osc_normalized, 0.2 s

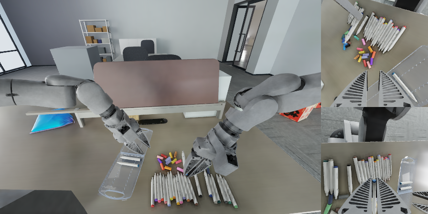R 65 -70 100, 1 44 -90, 3 90 44, 10. L 172 108 114, 15 -42 -90, -58 70 -42, 32. Base. Camera -240 25 568, 87 2 -50, 1 -100 -1

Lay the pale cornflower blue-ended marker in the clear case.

[0.149, 0.206, 0.081, 0.329, -0.029, 0.034, 0.91, 0.006, -0.175, 0.055, -0.179, -0.160, -0.343, 0.44, 0.000, 0.000, 0.000]
